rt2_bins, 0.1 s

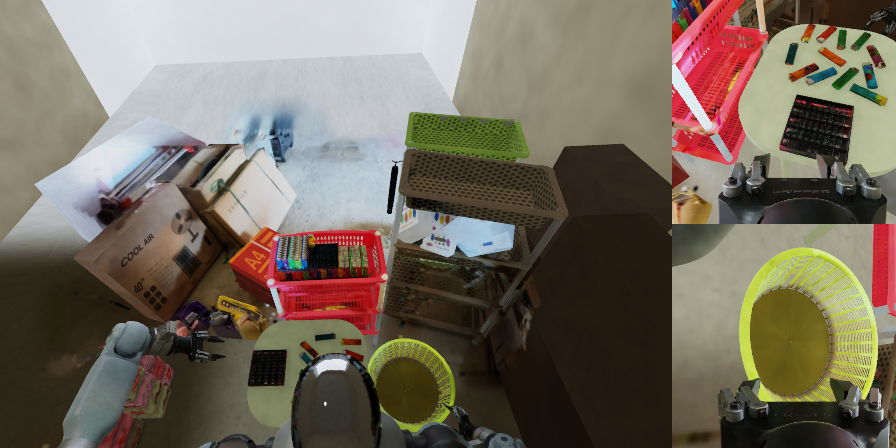R 199 -421 288, 52 25 -82, 82 9 56, 76. L 361 385 652, 19 -61 -77, -97 -25 -4, 52. Camera -97 -11 1725, 69 -1 -73, -4 -100 -3

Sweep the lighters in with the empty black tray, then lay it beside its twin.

0 126 130 119 125 127 131 70 131 123 122 131 131 114 155
